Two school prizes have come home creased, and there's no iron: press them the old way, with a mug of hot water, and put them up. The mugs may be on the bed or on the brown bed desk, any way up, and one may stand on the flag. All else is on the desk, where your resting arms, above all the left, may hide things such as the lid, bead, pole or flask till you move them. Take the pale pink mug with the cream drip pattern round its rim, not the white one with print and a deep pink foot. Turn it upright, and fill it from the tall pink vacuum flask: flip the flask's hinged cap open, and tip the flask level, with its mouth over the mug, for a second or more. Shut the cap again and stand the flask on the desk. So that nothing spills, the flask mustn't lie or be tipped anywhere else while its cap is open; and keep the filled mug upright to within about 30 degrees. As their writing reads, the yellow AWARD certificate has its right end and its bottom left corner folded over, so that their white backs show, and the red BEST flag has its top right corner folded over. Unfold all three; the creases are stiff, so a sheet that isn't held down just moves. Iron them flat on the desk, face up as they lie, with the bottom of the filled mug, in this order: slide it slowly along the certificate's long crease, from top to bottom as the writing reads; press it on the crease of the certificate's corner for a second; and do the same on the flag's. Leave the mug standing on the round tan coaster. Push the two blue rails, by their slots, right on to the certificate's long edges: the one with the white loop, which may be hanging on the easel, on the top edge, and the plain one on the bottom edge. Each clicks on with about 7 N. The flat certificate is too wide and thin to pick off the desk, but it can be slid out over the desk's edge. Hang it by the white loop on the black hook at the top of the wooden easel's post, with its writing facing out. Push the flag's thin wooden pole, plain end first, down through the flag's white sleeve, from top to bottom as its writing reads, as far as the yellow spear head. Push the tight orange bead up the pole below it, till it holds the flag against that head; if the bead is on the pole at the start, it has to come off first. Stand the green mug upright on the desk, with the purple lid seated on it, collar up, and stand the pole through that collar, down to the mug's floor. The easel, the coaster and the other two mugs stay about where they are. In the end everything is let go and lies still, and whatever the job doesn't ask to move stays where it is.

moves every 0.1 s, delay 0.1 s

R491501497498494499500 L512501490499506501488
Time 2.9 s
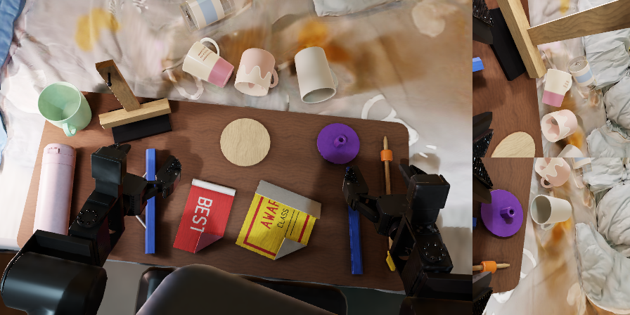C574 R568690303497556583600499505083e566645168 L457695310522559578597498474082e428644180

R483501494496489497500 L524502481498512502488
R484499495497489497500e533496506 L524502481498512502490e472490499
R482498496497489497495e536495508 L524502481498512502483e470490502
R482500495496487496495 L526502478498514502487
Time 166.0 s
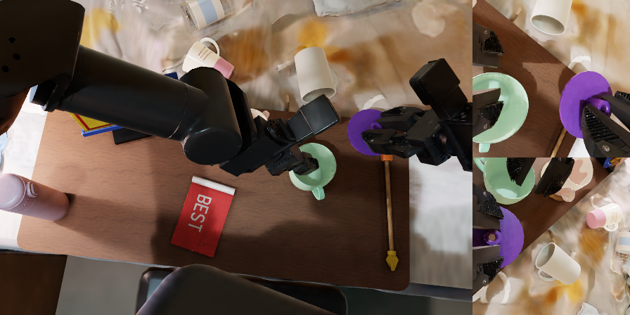C574 R562676315462584538571500571021e627604225 L535694308549584523545498411027e438584291

L498464499
L489475490501504499500e477489496
L480485480501507499500e468495493
L476490475500507499500
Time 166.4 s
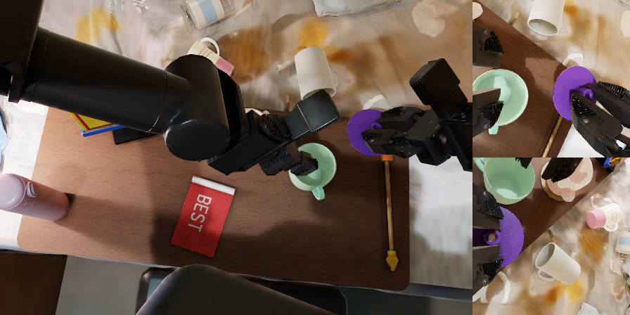C574 R562676315462584538571500571021e627604225 L531683305551584521541499409027e432578290

L478490475500507499500
L476492475501507499500
L476493475501507499500
R494501496500503499490 L475493474500507499500
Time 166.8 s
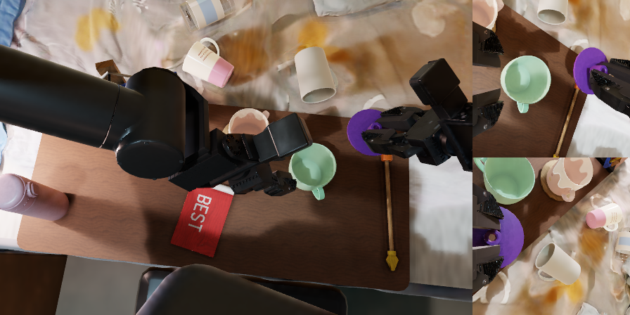C574 R562676315462584538571500571021e626605225 L522680294554582516531498405027e419576287

R488501492500505499490 L475493475501507499500
R483501489499504501490 L475493476501506499500
R485501490500505501490 L474495476500506499500
R485501490500505500490 L472496477500507499500
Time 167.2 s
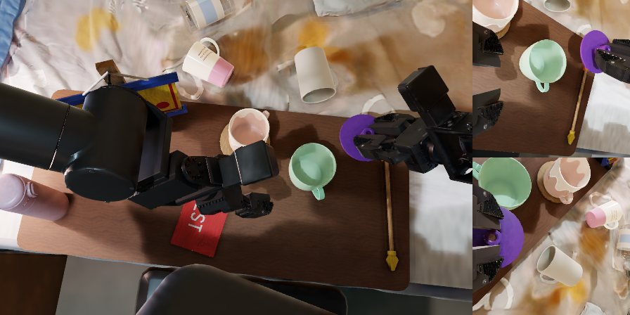C574 R559676313464584540575500567021e626607225 L513677285557581512522499403027e409574282

R484501489500505500490 L472497478500507499500
R485501490500505500490 L471499479501507499508
R485502490500505500490 L469500480501507499508
R485501490500504500490 L469501480500506499506
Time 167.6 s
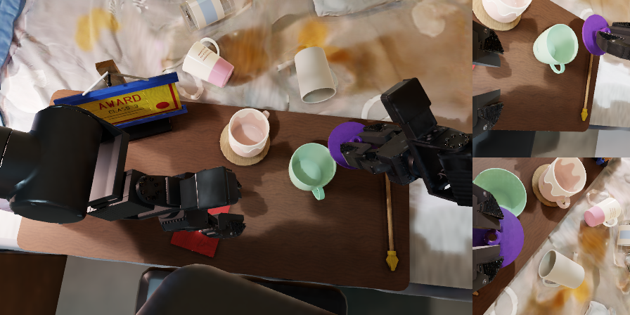C574 R553677308469584544581499559021e624611225 L500676275560580505510499400031e394573271

R490500494 L470501482500506500508
R496500498 L470502482500506500506
L472502485500505499505
L481502491
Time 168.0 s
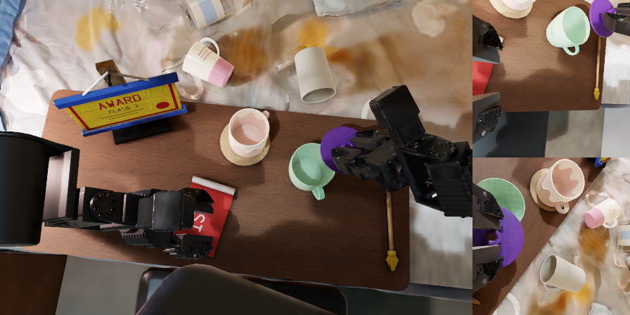C574 R549677306470585544582499557021e623613225 L488676267561579498499498400039e381575256

L485501494500502500506
L485501492501504500506
L486501494501502500505
L490500495500501500500
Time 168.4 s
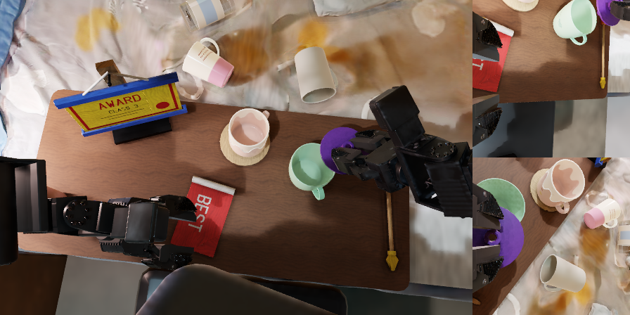C574 R549677306470585544582499557021e623613225 L481677263562579495494498400044e375580242

L492500497500501500500
L493500497500501499500e495525466
L494500498501501499500e497526465
L493501498
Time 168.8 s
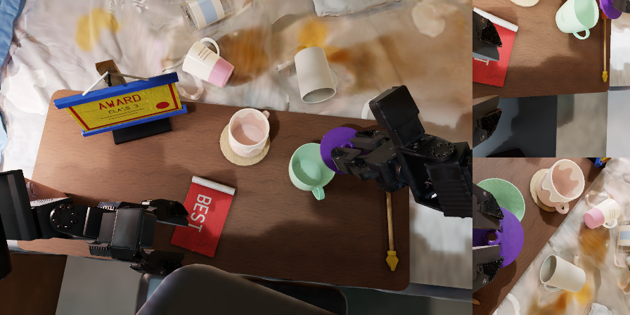C574 R549677306470584544582499557021e623614225 L477677261562578493491498400046e371588230

L494500497500501500500
L495500498
L497500500
hold
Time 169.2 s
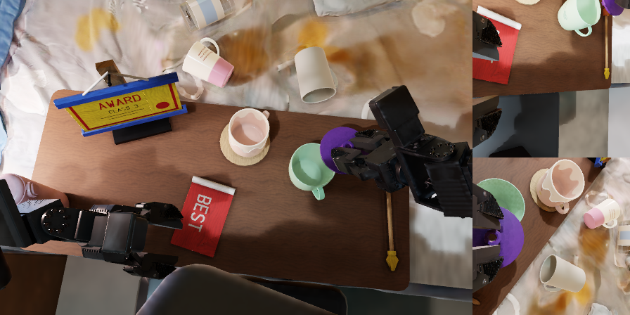C574 R549677306470584544582499557021e622614225 L475677260562578493490499400046e371593221

hold
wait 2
R486499495500503500490
R473497489500505500490
R469498486499503501490
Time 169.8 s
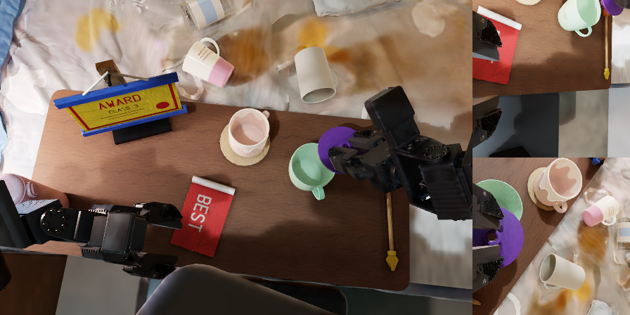C574 R546676306472584546584498554021e621616226 L475677260562578493490499400046e371594220

R477505490
R483510493499502501490
R486511493
R492507495
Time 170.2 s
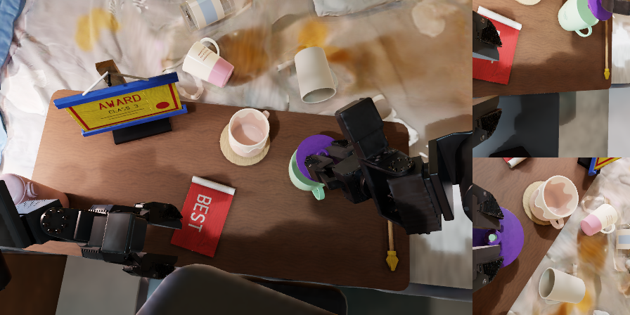C574 R537678302473585546586499552021e616622228 L475677260562578493490499400046e371594220

R498507498
R501509501
R500510499
R499509499
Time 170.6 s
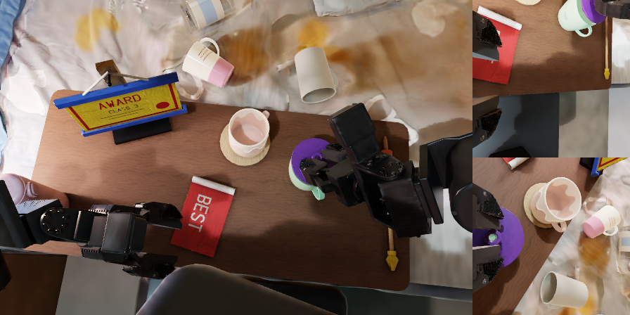C574 R536681302473585546586499552021e615623228 L475677260562578493490499400046e371594220

R499507499
R499507499
R500508499
R500508499
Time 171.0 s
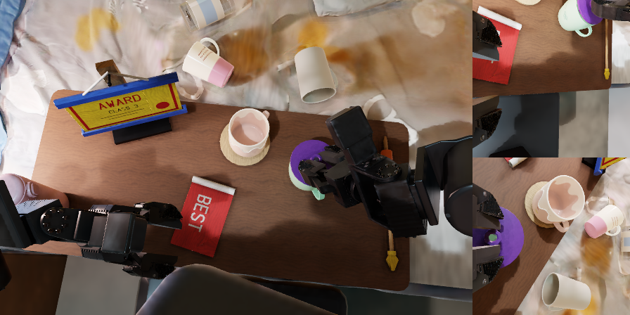C574 R536683302473585546586499551021e615624227 L475677260562578493490499400046e371594220

R500505499
R500502499
hold
hold
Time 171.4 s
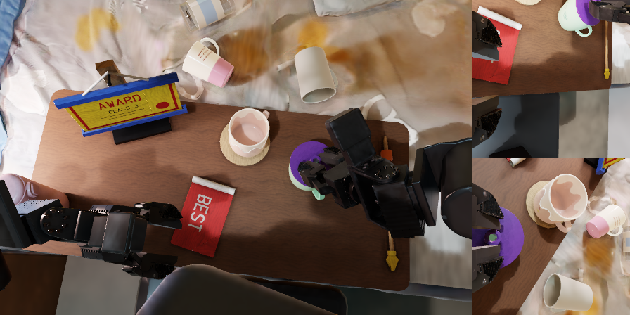C574 R536685302473585546586500551021e615625227 L475677260562578493490499400046e371594220

R500501500500501500520
R500501500500501500520
R499501499500500500518
R499501499500500500508
hold
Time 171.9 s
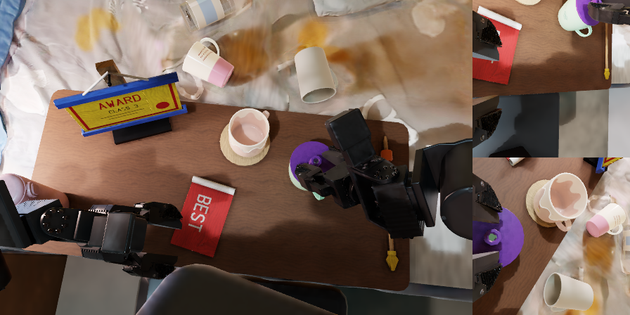C574 R536685302473585546586499551039e615625226 L475677260562578493490499400046e371594220

hold
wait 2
R505487495499502500500
R511474490498504500500
R512477495500503499500
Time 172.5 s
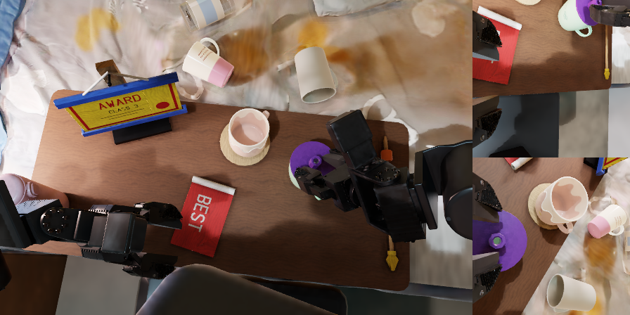C574 R536683299474585545587501549040e616624226 L475677260562578493490499400046e371594220

R517493491499505499500
R523506481497508499500
R527512476496509498500
R515507484497505499500
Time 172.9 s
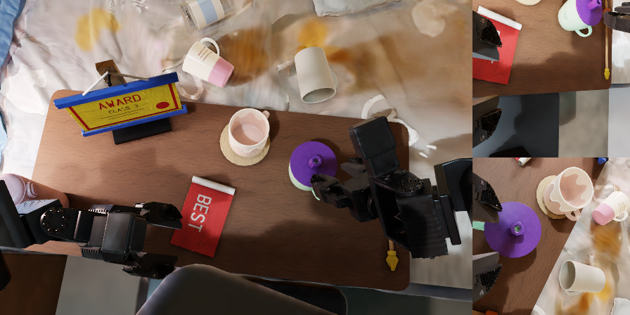C574 R544681294479587545591501541040e621619220 L475677260562578493490499400046e371594220

R516506484498506499500
R522508480497508499500
R526512474496509499500
R515507485498505500500
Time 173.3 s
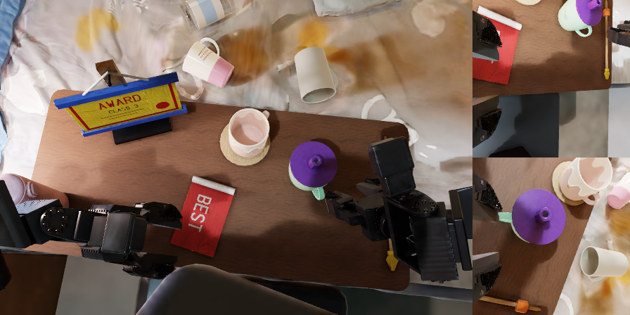C574 R551683287484589543595501533040e625614213 L475677260562578493490499400046e371594220

R515507483497505499500
R522508480497508499500e510479484
R527511475496509498500
R515507484497505499500
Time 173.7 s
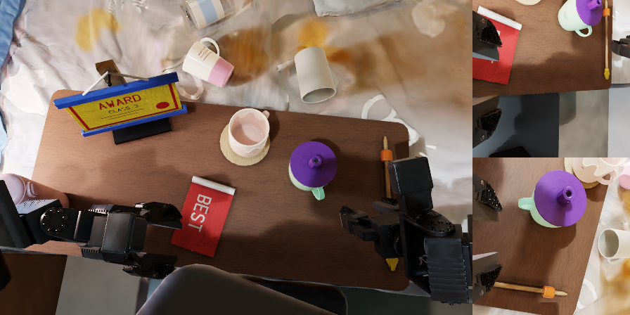C574 R558687279489590541597502523040e629606207 L475677260562578493490499400046e371594220

R515507484497505499500
R521508480497508499500
R526512474496509499500
R515508483497505500500
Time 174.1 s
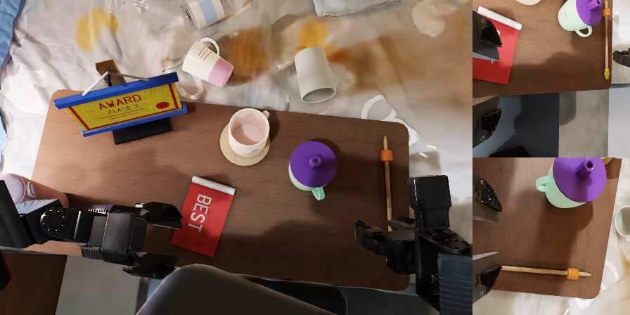C574 R566690272494592539599501512040e632595204 L475677260562578493490499400046e371594220

R516508481496505499500
R519508480497507499500
R521510478496506498500
R516509481496505499500
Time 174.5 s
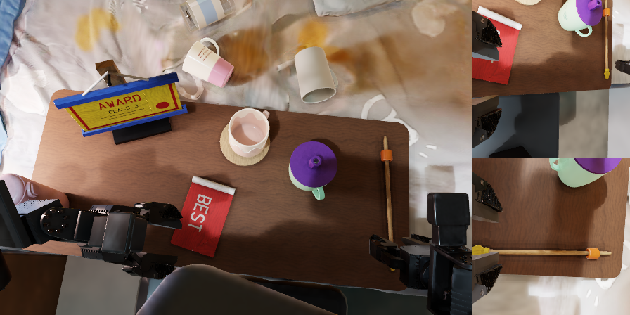C574 R575694264499594535600500501040e634582206 L475677260562578493490499400046e371594220

R510511489498503500500
R506513494499502500500
R504512496
R504510498
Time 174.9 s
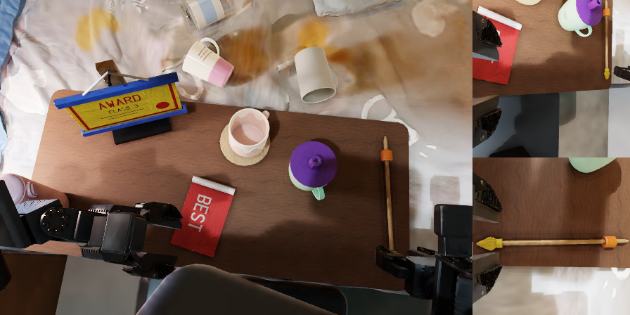C574 R578698259501595533600501497040e634581207 L475677260562578493490499400046e371594220

R503509498
R503508498499501499500 Le499496503
R503508497 Le499495503
R503507499
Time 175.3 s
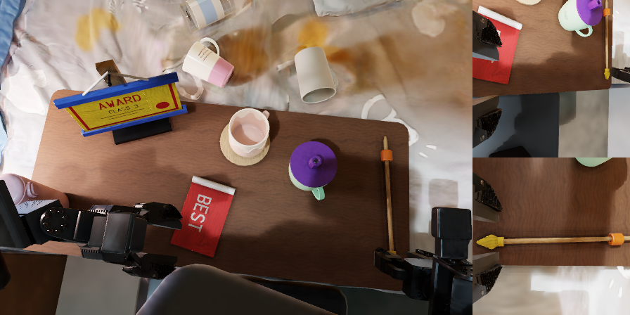C574 R579701259501595532600500496040e633584205 L475677260562578493490498400046e371593220

R503506499
R502503499
R501501499
hold
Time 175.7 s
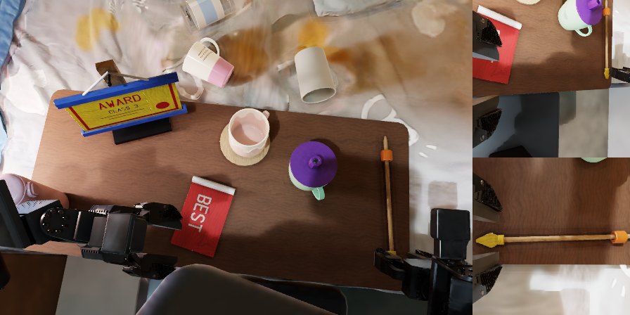C574 R579703258502595532600500496040e633587204 L475677260562578493490498400046e371593221

hold
R502510501
R504520503499498500500
R504522503
R504518504
R502510502501500500461
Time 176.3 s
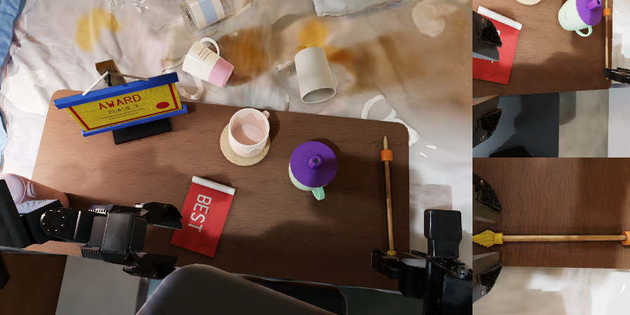C574 R580710258501595531600500498040e632593201 L475677260562578493490499400046e371593221

R502503501500500500461
R501500501500500500470
R501500501500500500487
R501500501500500500487
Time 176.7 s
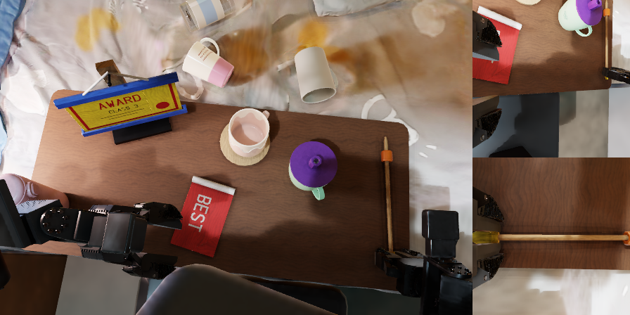C574 R580712259501595531600500498015e632594201 L475677260562578493490499400046e371593221

R501500501500500500487
R500485500501496500490
R498470500503493501490
R496470500503493501490
R492477496504489502490
R490481495505484503490
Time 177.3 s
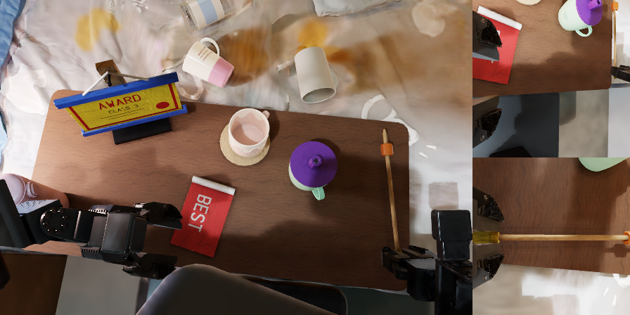C574 R580703259498594535600500505015e634583206 L475677260562578493490499400046e371593221

R491482494505483502490
R491482494506483502490
R490482494506482502490
R491483494505482502490
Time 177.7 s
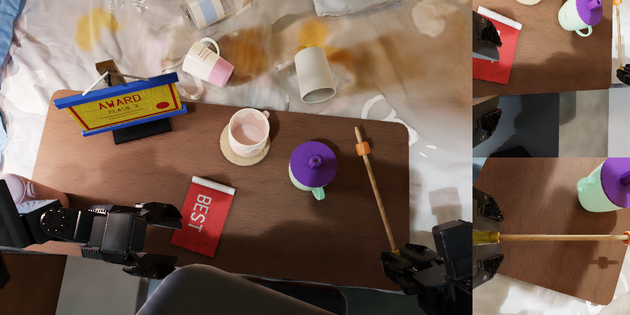C574 R575694258483589542594502533015e632567212 L475677260562578493490499400046e371593221

R490485497505482502490
R489488498504482501490
R489494499502484500490 L512505507503502504500
R490498501502486499490 L524510515506504509500
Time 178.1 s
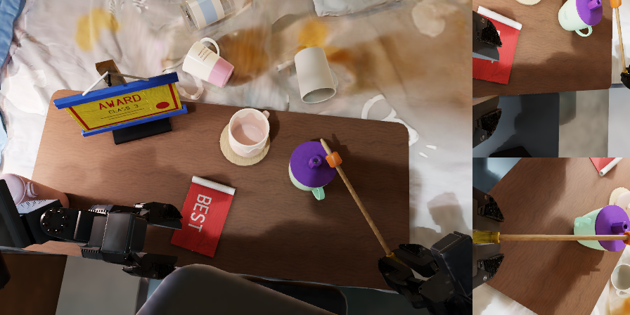C574 R570688256470586541582501557015e630560216 L476677261562578494491499400046e373590226

R491499502502488498490 L522513514506507513500e544444619
R491502502500488498490 L528513512506508512500e556473594
R487504503499487498490 L531512511506508511500
R488505504500488497490 L527510512506507510500
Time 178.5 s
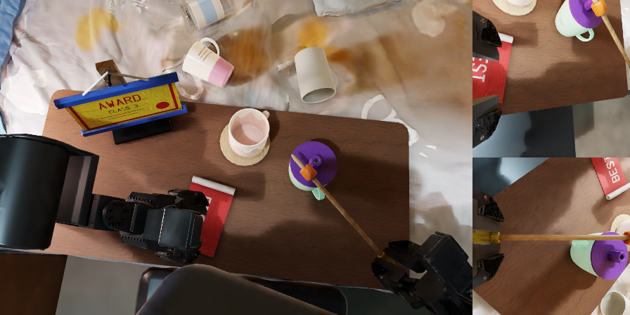C574 R566689256466587536572499570015e630560217 L485681267551586498485507401046e387572263

R488508505499488497490 L528509514506506510500
R486511504497487496490 L529510516506505511500
R488510507498489496490e505530500 L529509515506506509500
R487510508499489496490e503533501 L520515510504504506500
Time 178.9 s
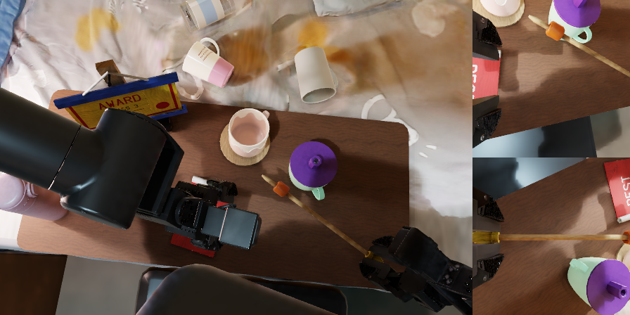C574 R561693257465590525556499583015e632569218 L498686274536593504475514404046e414571284

R488511506498489496490 L511519505503502504500
R489510505498491497490 L505519502502501503500
R491508503499492497490 L504514501501501502500
R493508502499493497490 L501508501
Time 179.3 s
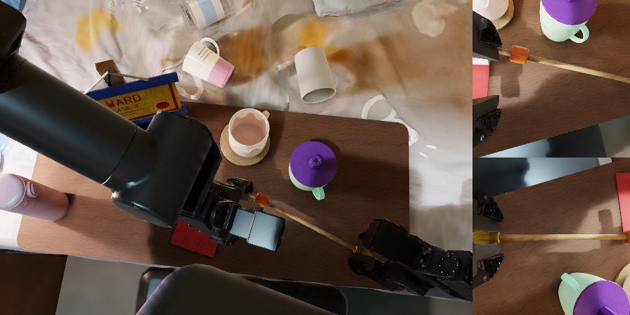C574 R556697259466593518544499590015e631576225 L503692276531595507472516406046e426575289

R493507502499494498490 L499503500
R494506503499495498490 L498501500
R495506502499495498490 L498501500
R495506503499495498490 L498501500
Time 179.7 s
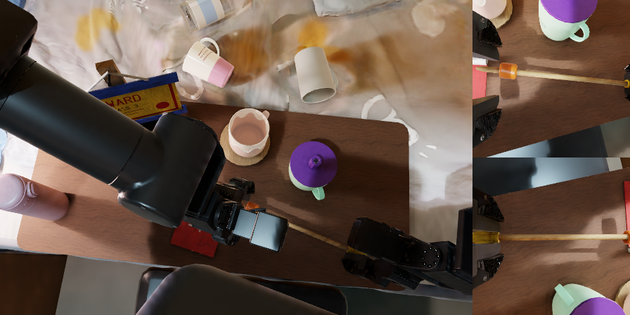C574 R554700259468594513536499593015e627575237 L503694276531595507471517406046e428576289

R495505502499496498490 L498501500
R494505503499496498490
R497503502500497499490
R500501502
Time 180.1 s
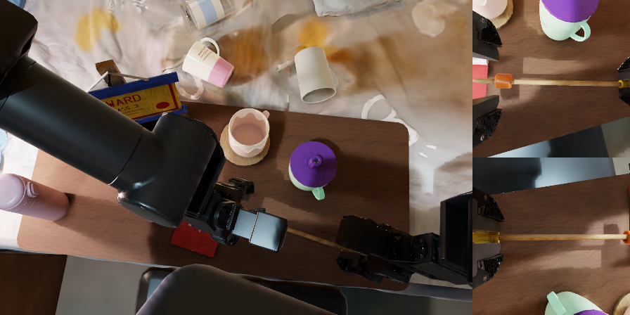C574 R552702260470595510530500595015e623576244 L503694276531595507471517406046e428576289

hold
hold
hold
L504510500498500501500
L507520499496500501500
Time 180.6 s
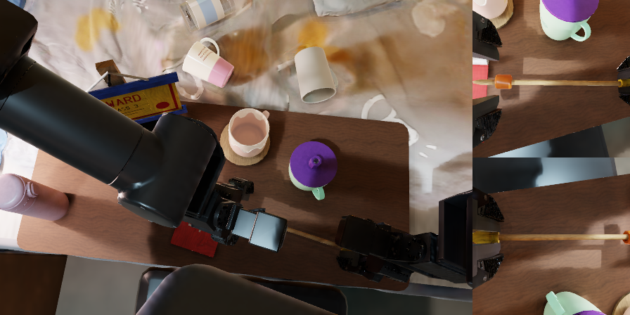C574 R552702260470595510530500596015e623576244 L503694276530595507471516406046e428577290

L506523499497500501500
L502523499
L501513498499500500460
L500504498499500500460
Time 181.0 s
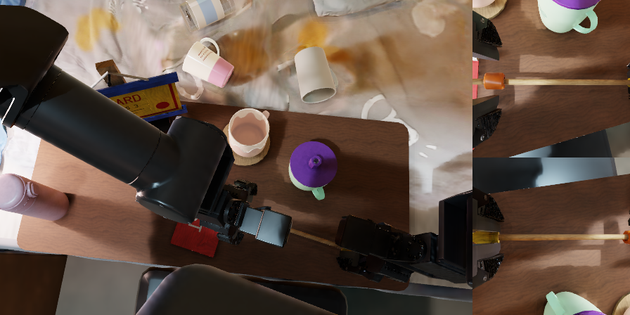C574 R552702260470595510530500596015e623576244 L505703276529596504471513405042e432582290

L502500500500500499463
L502500500500500499479
L501499500500500500479
L501499500500500500479
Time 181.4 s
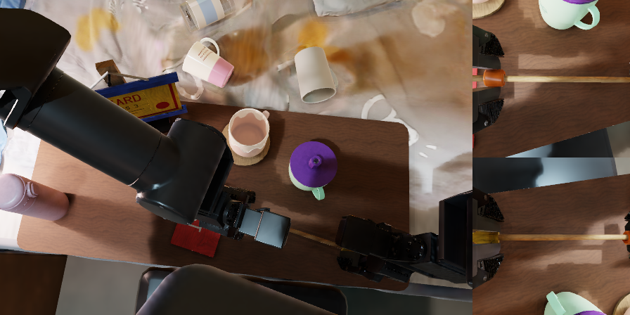C574 R552702260470595510530500596015e623576244 L504704276529596504470513405022e432582290

L496499502
L491499503
L487500504
L485501504
L484500505
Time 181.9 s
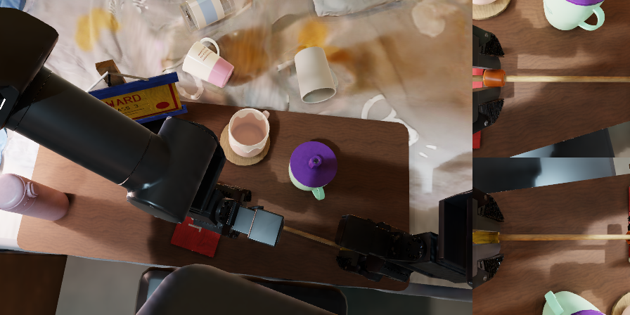C574 R551702260470595510530500596015e623576244 L502703277529595504470513405022e429581290

L483500505
L480500506
L478500507
L476500507
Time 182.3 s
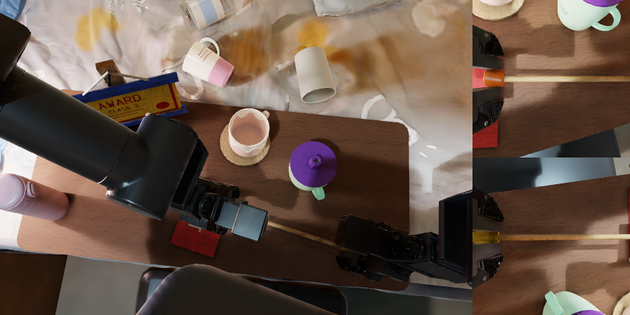C574 R551702260470595510529500596015e623576244 L495703279530595503470513405022e423580288

L476500507e477496491
L472501505498499500490e473496488
L467502505496498500490
L470502505496497501490
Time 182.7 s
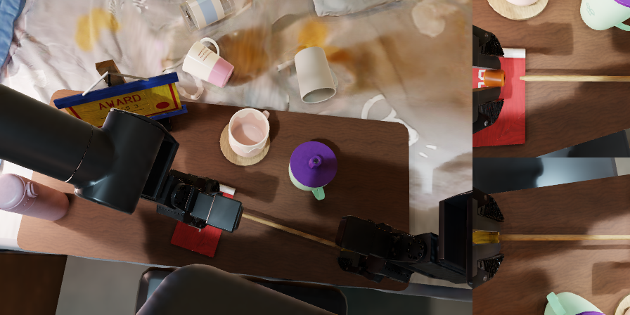C574 R552702260470595509529500596015e623576244 L484704281529596502470511405022e414578284

L470501506497497501490
L467502505496497501490
L465503505496497501490
L481501504498498500490
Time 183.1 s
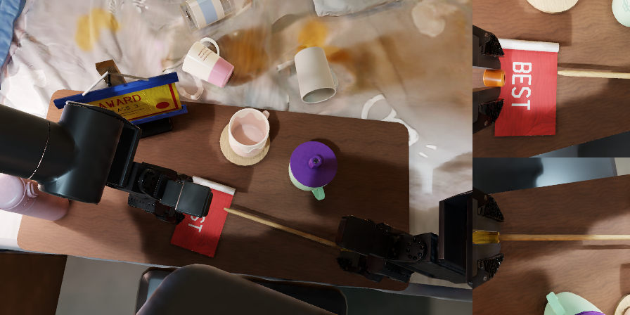C574 R552702260470595510529500596015e623576244 L471705283527596497473504404022e405575280

L485502504498498501490
L484504503497498500490
L481505504
L485504502498499501490
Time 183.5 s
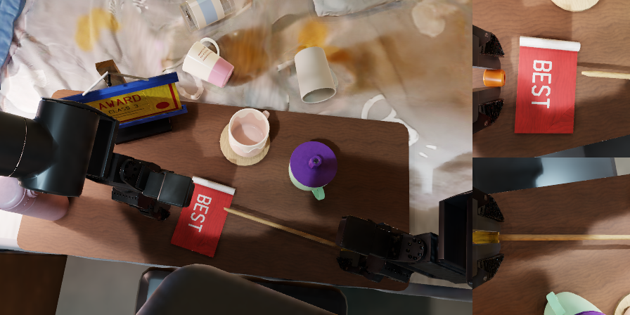C574 R552702260470595510529500596015e623576244 L464707284526596494476501403022e401574277

L489503502
L495501503
L498503501
L500505501
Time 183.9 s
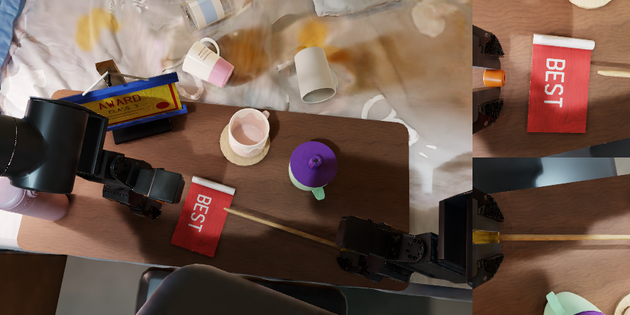C574 R552702260470595510529500596015e623576244 L460708285525597493476499403022e399575276

L500507500
L501507500
L502507501
L502505502
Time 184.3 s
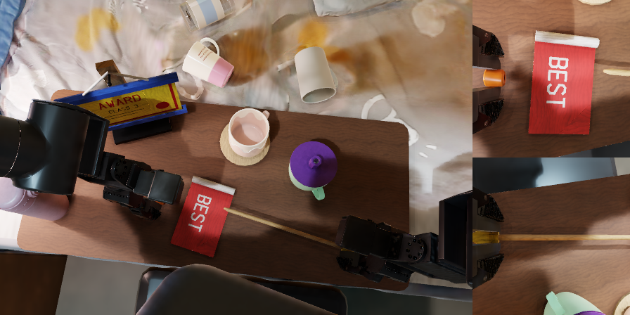C574 R552702260470595510529500596015e623576244 L459711284525597492476499403022e400576276

L502502501
L502500501
L502499501
L502499502
L502499502
L502499501
L502499501
L502499501
L502499501
L502499501
L502499501
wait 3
